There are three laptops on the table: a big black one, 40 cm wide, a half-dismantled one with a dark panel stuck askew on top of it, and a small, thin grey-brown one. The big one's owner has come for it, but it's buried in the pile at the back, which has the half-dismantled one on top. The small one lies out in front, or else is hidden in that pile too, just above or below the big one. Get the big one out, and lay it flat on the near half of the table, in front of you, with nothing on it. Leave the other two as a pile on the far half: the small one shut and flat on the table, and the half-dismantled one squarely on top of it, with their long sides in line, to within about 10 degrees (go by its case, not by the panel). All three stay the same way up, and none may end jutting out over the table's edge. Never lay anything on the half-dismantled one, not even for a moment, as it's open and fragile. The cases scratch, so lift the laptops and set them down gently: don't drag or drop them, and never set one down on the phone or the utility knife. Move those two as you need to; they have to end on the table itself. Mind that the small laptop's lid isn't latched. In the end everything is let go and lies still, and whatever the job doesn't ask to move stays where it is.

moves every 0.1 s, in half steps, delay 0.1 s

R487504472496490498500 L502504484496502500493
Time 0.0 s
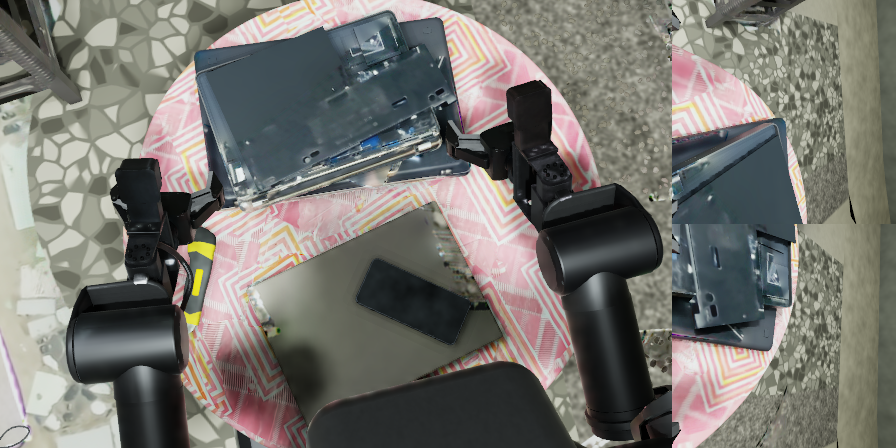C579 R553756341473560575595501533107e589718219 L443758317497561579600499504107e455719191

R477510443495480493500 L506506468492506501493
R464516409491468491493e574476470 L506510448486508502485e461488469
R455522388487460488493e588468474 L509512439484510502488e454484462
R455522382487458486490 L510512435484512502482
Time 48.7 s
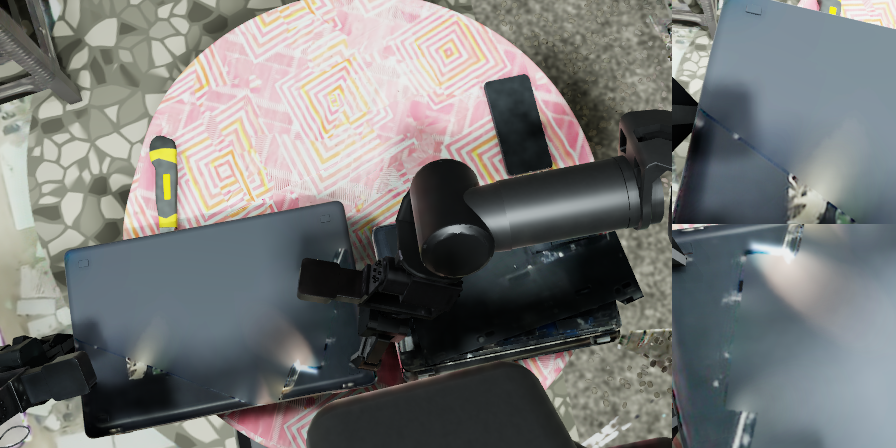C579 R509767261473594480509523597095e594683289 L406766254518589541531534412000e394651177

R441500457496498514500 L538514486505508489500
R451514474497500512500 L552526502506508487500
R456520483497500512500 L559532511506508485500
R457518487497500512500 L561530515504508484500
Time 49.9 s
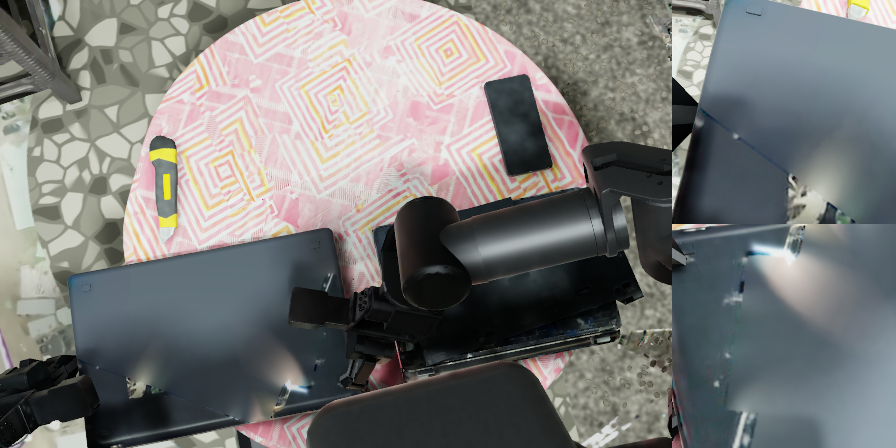C579 R506783255473594479508524597096e589691285 L403781249518589542532535412000e391655189

R451470490496500514500 L560484519506506487500
R451470490496500514500 L560484519506508487500
R451470492498500514500 L560484519506508485500
R451470492498500514500 L560484519506508485500
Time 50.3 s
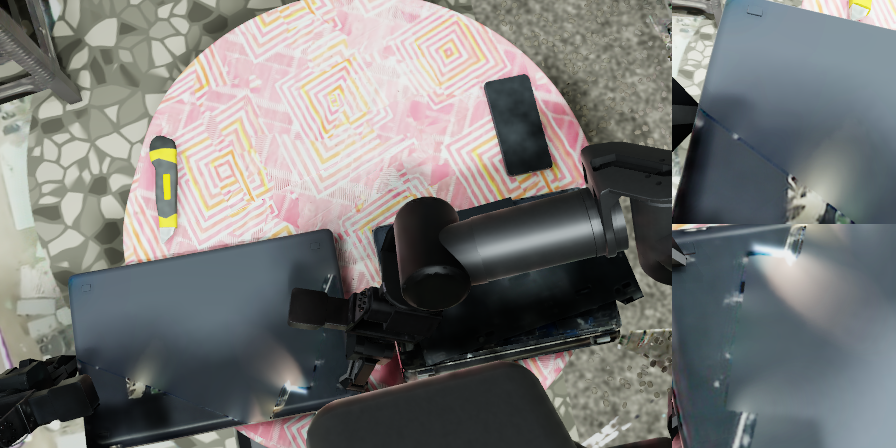C579 R506783255473594479508524597096e588691285 L403782249518589542532535412000e391655189

R451470492498500514500 L560484519506508485500
R451470492498500514500 L560484517506506485500
R455482493498500514500 L554490516504506486500
R457494493499500512500 L547496516503506488500
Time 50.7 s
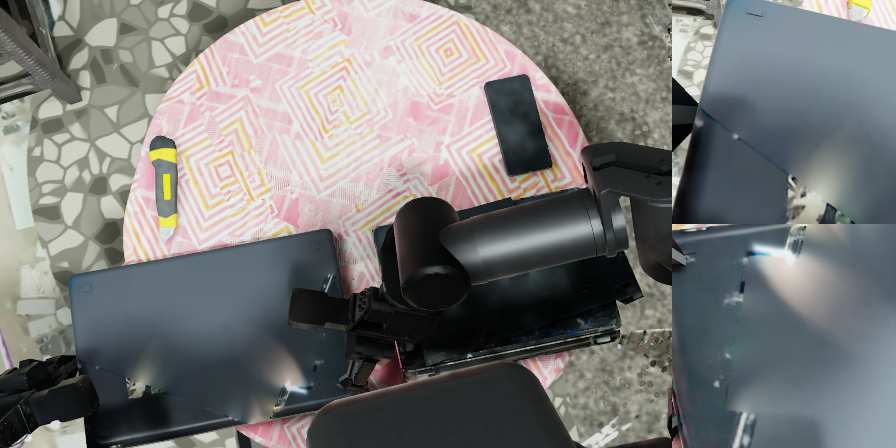C579 R506783255473594479508524597096e588691285 L403782249518589542532535412000e391655190

R466494494499502508500 L533498510503506490500
R476490495499502506500 L520496502501504494500
R492492499500500504500 L500498498500500498500
R508498503500500502500 L482500496500498500500
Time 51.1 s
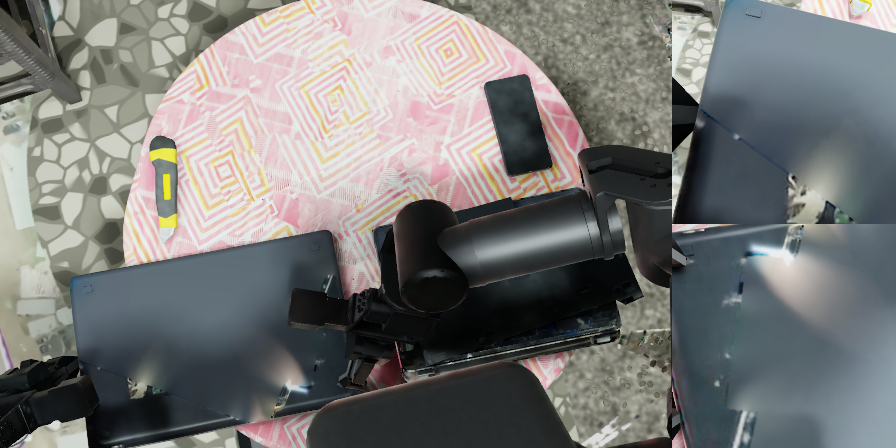C579 R506785255473594480508523597095e588691284 L403783248519589541531534411000e391656191

R514498504 L475498493
R522498505 L471498493
R516468502 L483468494
R506440501 L492438497
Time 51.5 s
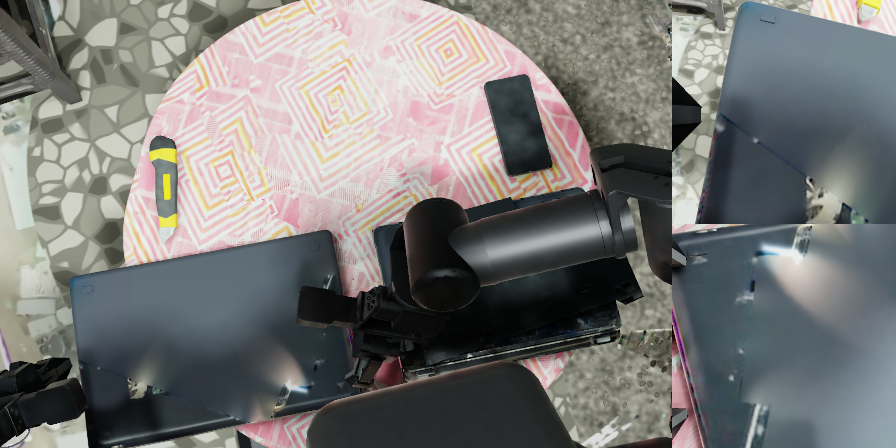C579 R509784256472594479508524597095e591690285 L399781247519589541531534411000e392655188

R503410506 L505404511
R509392507 L514386516
R548424524508494503495 L557422525504498502500
R586462536513490506495 L599466532500498502500
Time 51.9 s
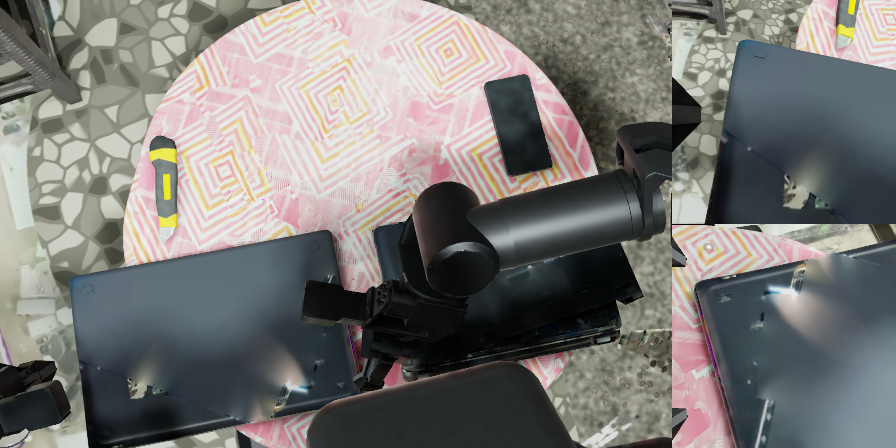C579 R512766256472594480507523597094e598683287 L401764247518590540532534411000e396649173

R613488535514490502492 L632490528
R613494531512488503494 L632498526498500498500
R615498532512488503492 L632502522496500498500
R615498530512490501494 L632502522496500498500
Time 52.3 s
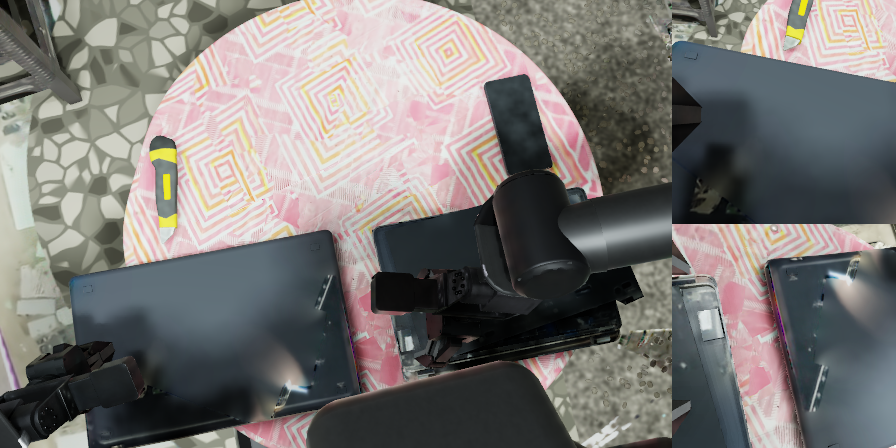C579 R533763265470594487498513599086e618671281 L424762254515590540533533412000e395650178

R614498527512492501492 L632502522496500498500
R613500529512492503494 L632500522496502498500
R616500528510492503492 L630500523496504498500
R618500528510492501495 L628500525496504500500
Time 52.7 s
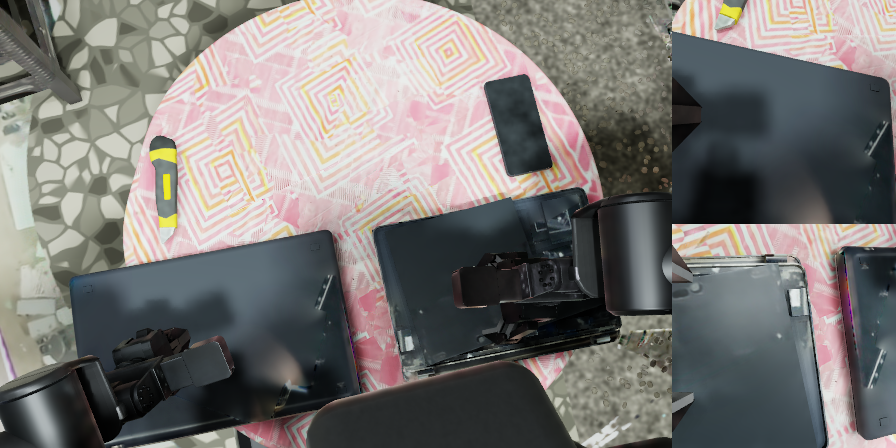C579 R556763272468594494489503599077e637659265 L450763258515591538535531412000e391658202

R617502532512492501493 L626500525
R617504532512492501495 L628500527496502500500
R619504532510494501492 L626502527
R619504534512494501494 L625502531
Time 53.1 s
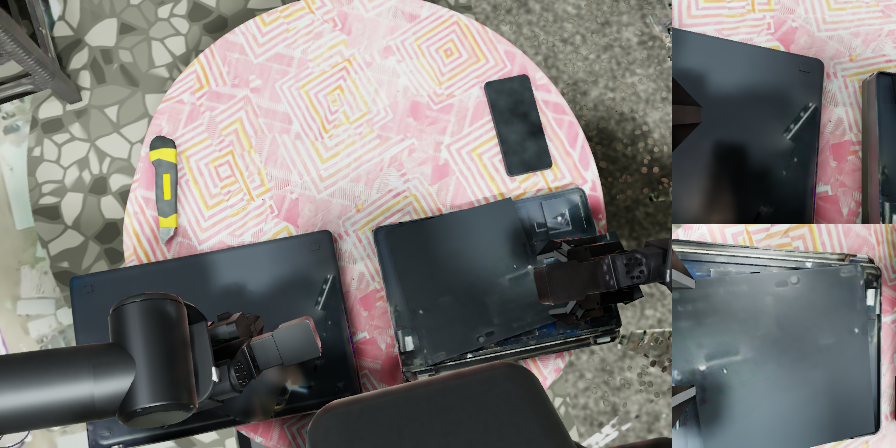C579 R579763279465594499481494598070e648651245 L475763263514592535535529411000e401671233

R621504536512492501492 L624504527496500498500
R621502536512492501494 L622504524
R607502535512494501493 L606504525498500500500
R591502527508494501500 L590504519496500502500
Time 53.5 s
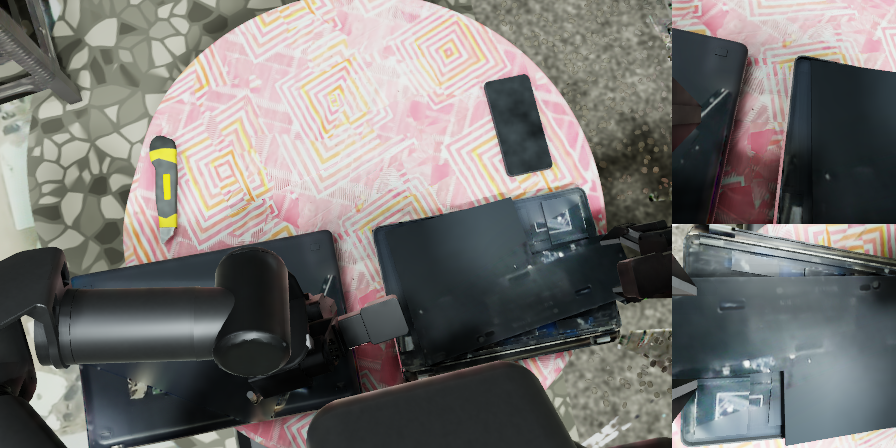C579 R601763286462592505474484595061e650647235 L500764269515593534536527411000e419683250

R566502520506496501500 L563502513
R548502516506498499500 L543502509
R521502507 L518502502
R508502503 L504502498
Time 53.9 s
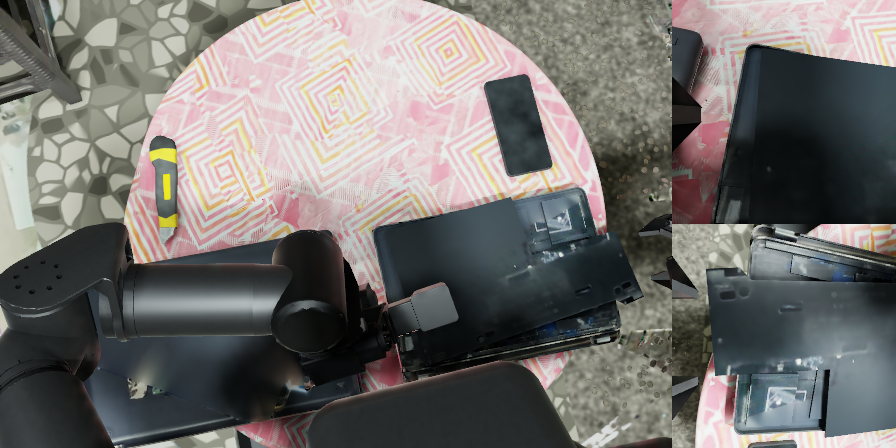C579 R613763289461592508472480594058e650647235 L512764272515593533536526410000e431688257

hold
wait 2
R500530498 L500530498
R503558494498502500500 L504556498500502500500
R504564486 L505562495
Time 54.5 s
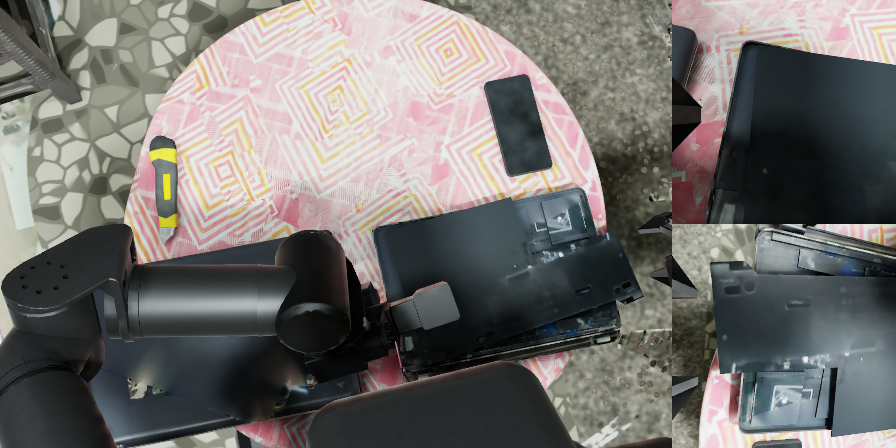C579 R613767290461592509472479594058e649648237 L513768273515593533535526410000e432689256

R503542488 L503540494498502500500
R501530492 L500528496
R500528496 L502526498
R491522493 L506522499
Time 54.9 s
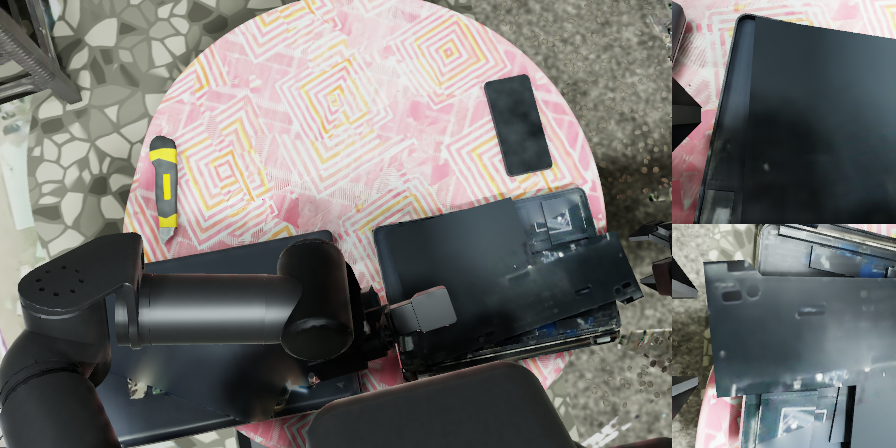C579 R613775289461592509472480594058e648651244 L513776272515593533534526410000e434691255

R485514490 L512514499
R479504491498500502500 L516502500
R481500494 L514496500500500498500
R485498494498498502500 L512494501
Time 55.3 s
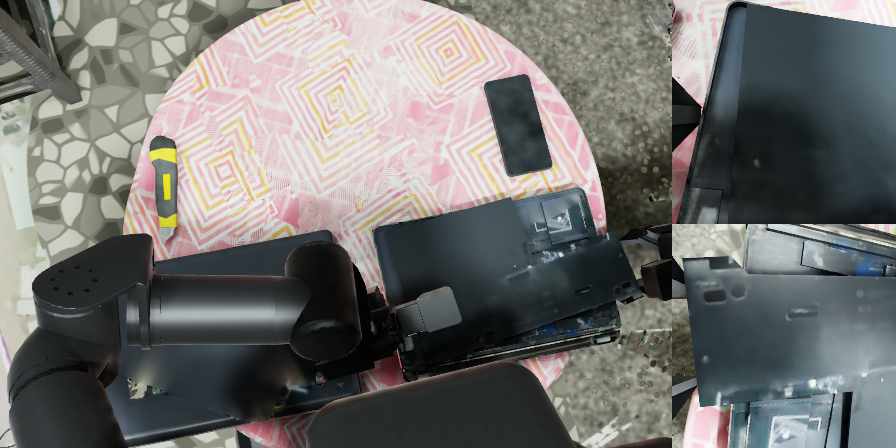C579 R611778288461592508473480594058e647653246 L515778272515593532534526410000e436693256

R483496494 L514494502500500496500
R477496493499496506500 L516492502
R471494493499496508500 L520490500501500494500
R469494492499496508500 L522488501501500492500
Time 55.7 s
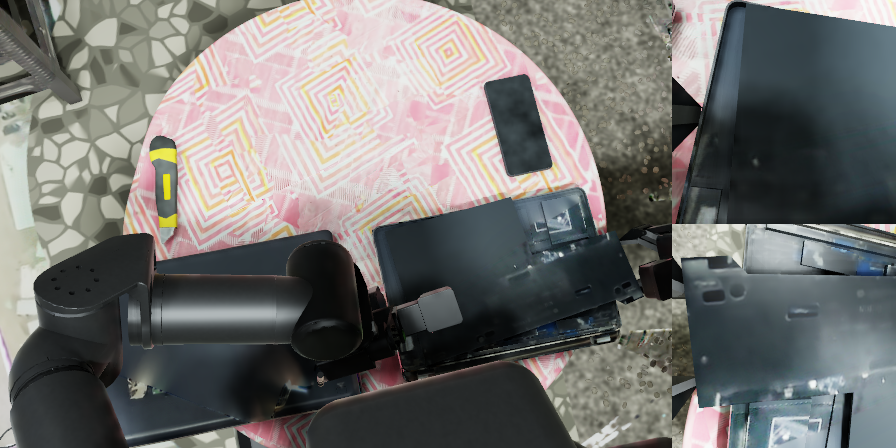C579 R611778288462592508472480594058e647652246 L515778272515593532534526410000e437693256

R469494492499496508500 L522488501501500492500
R469494492497496508500 L522488501501500494500
R469494492497496508500 L522488501501500494500
R469492492499496508500 L522490501501500494500
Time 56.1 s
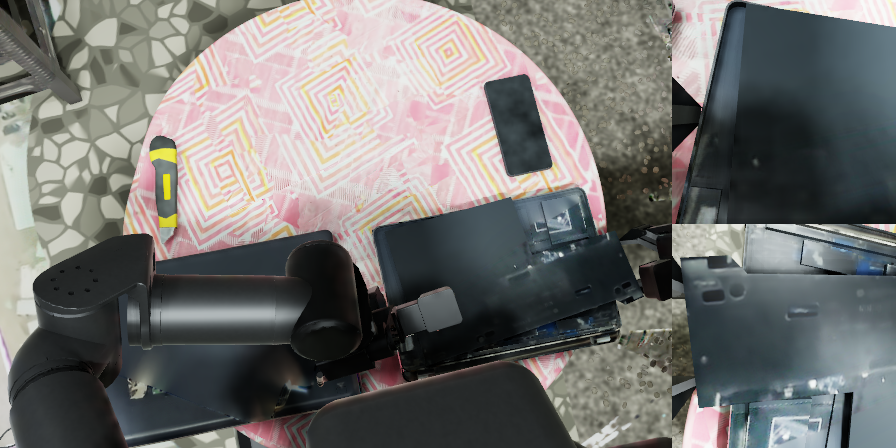C579 R611778288462592508473481594058e647653246 L515778272515593532534526410000e436693256

R469492492499496508500 L522490501501500494500
R471492493499496508500 L522488501501500494500
R471494493499496508500 L522488501501500494500
R469494492499496508500 L522488501501502494500
R471494493497496506500 L522488501501502494500
R471492493497496506500 L522488501501500494500
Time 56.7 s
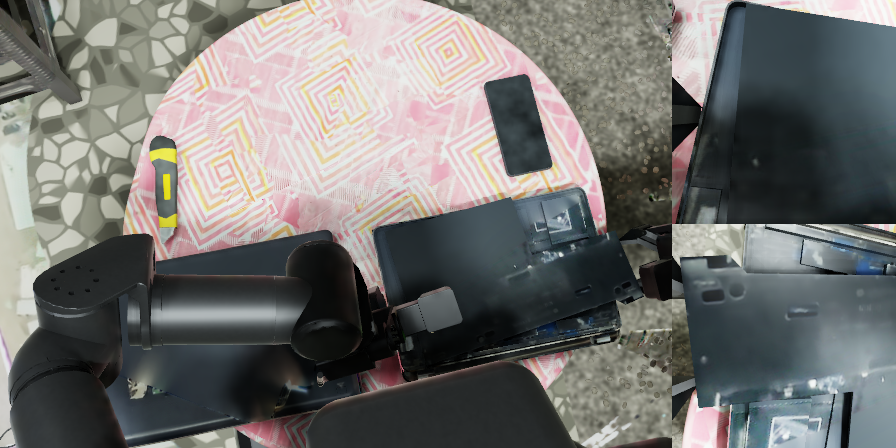C579 R611778288462592508473480594058e647653246 L515778272515593532534526410000e436693256

R457486493499494510500 L530480504501500490500
R442478493500492514500 L540470505503502488500
R442470495498492514500 L538460506503502488500
R444462495498494514500 L537454508503500488500
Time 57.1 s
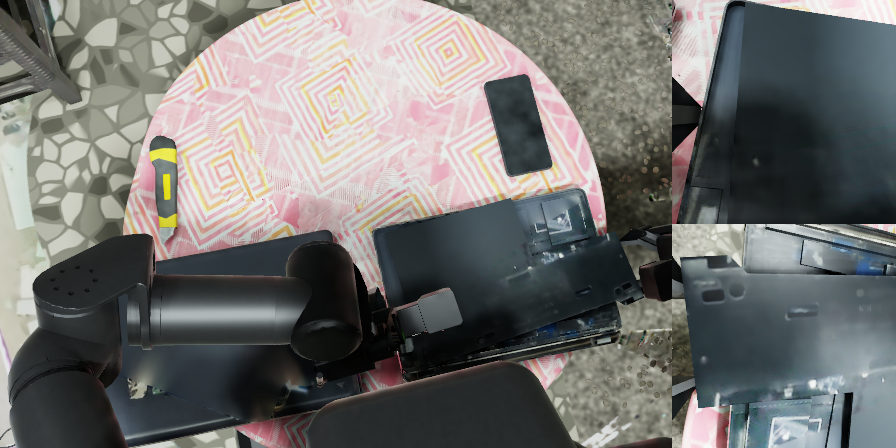C579 R611777288462592507472481594058e648652245 L515778271515594532534525409000e436693256

R438454495500494514500 L531446512505498489500
R434450494501494512500 L525440509503500488500
R409456487500494514500 L504448504503500488500
R389464485502494514500 L481456504505500489500
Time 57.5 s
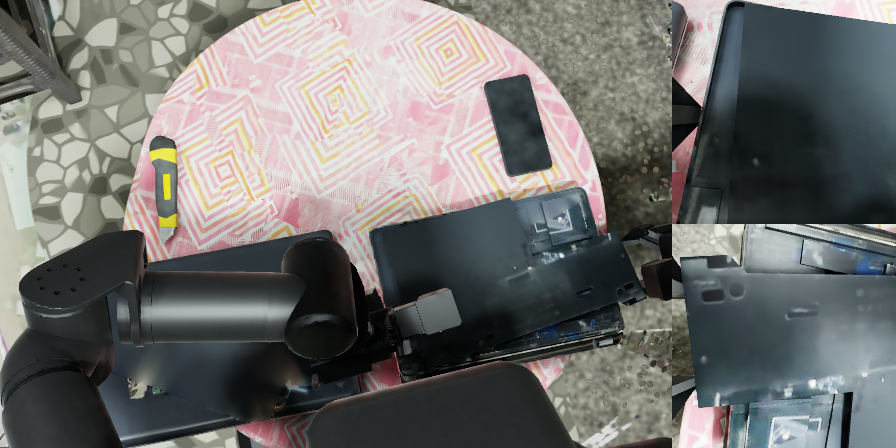C579 R608772287462592507473482594058e649650241 L513773271515594531534525409000e433690255

R366470476500492514500 L462468496505502489500
R355474469498492516500 L453474490506502487500
R349476466498492516500 L447476488503502488500
R351478462498492514500 L449476486503502488500
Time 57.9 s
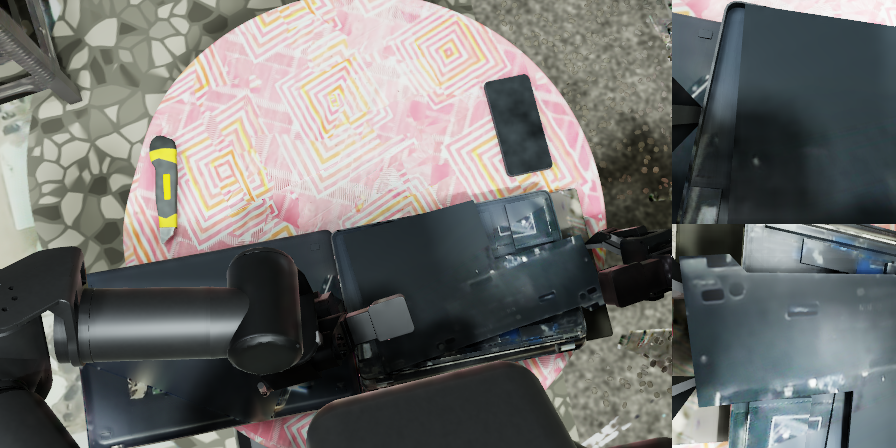C579 R593770285462592508473481594058e648650242 L498771269516593532533526409000e419684249

R356476461498492514500 L451474488504502486500
R356476459496492516500 L453474486504502486500
R356476457496492514500 L455474487504504486500
R358476457498492514500 L457476487504504486500
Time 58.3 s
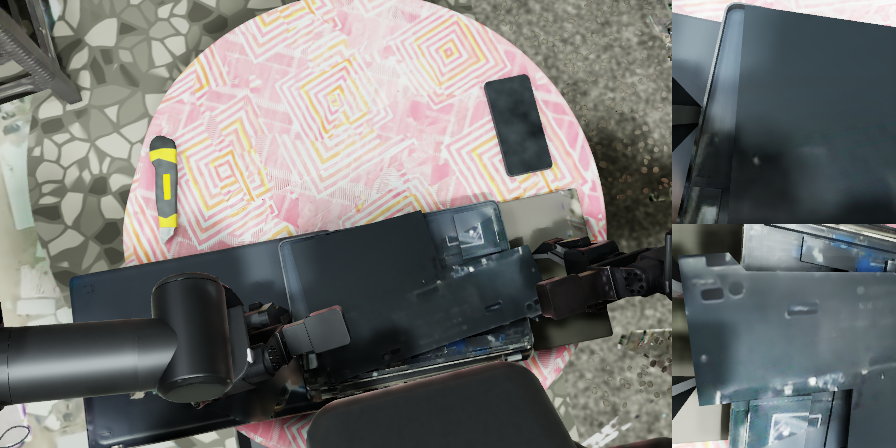C579 R574770281462592509474480595058e645654251 L479771265516593532533525409000e404675237

R358474459498492514500 L457474485504504486500
R360472461498490514500 L459474487504504486500
R359470463498490514500 L461474487504504486500
R361472464498492514500 L463474490504506484500
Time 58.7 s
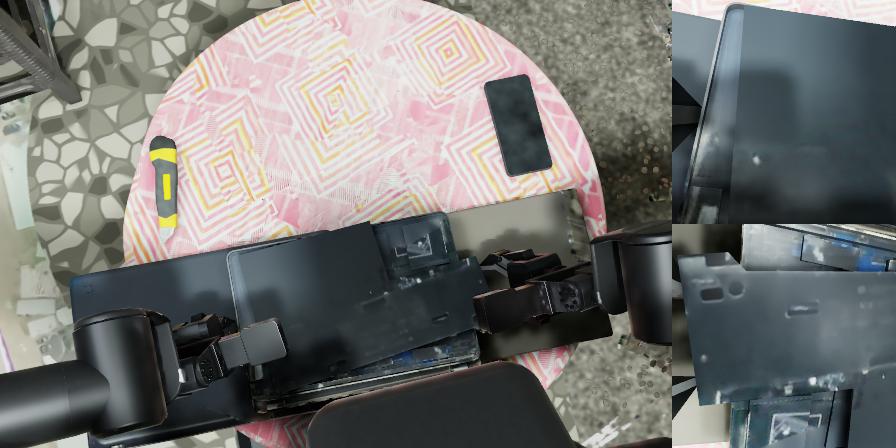C579 R555770277462592509475481595058e637661265 L460771261516594531532525409000e394664221

R361472464500492514500 L465476490506506485500
R359470467500494516500 L463478492506506487500
R359470467500494516500 L463480492504506486500
R361470470500494516500 L464480494506506487500
